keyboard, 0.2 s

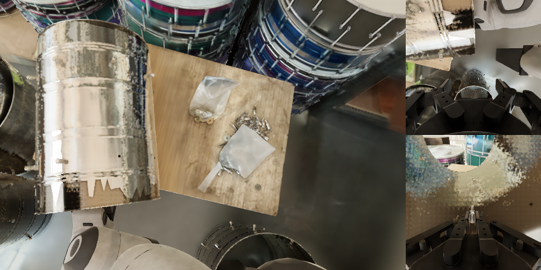R -171 767 86, 3 50 86, 100 -2 -2, 10. L -349 526 -21, 0 100 1, 3 1 -100, 85. Camera 834, 12 96 26, 99 -12 0

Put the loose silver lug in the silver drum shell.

R> f5 x10
